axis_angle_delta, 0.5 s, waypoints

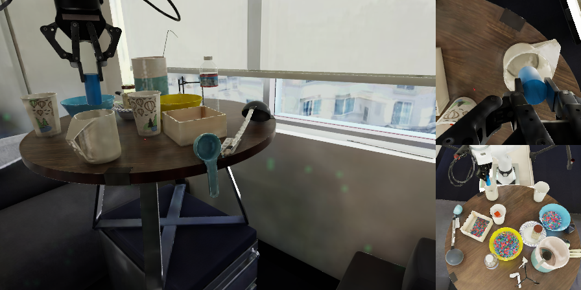R 345 -96 183, -3 -2 -100, -89 45 2, 29. Camera 55 -603 234, 76 54 -36, 57 -82 -3

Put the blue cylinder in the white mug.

position: -0.2 1.3 -1.2; rotation: 0.41 -0.91 0.01 2.0; gripper: 0.0
